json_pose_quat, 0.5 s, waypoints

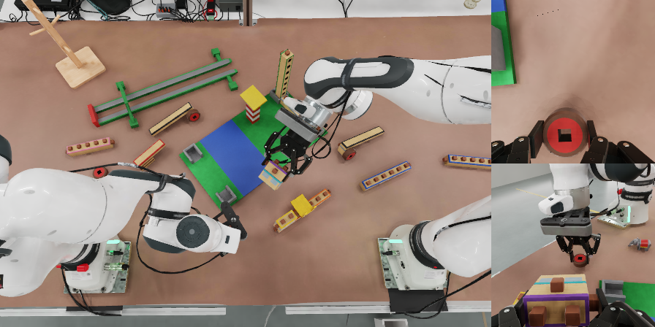R 197 -62 209, -65 56 -51, 68 73 -7, 75. L 29 113 38, 6 -7 -100, -85 -53 -2, 51. Camera -87 15 1036, 35 1 -94, -1 -100 -1
{"right": {"position": [0.197, -0.062, 0.209], "rotation": [0.471, -0.336, -0.801, -0.154], "gripper": 0.075}, "left": {"position": [0.029, 0.113, 0.038], "rotation": [0.016, 0.874, -0.483, 0.044], "gripper": 0.051}}

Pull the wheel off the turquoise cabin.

{"right": {"gripper": 0.036}, "left": {"position": [0.031, 0.111, 0.024], "rotation": [0.021, 0.873, -0.485, 0.045], "gripper": 0.012}}
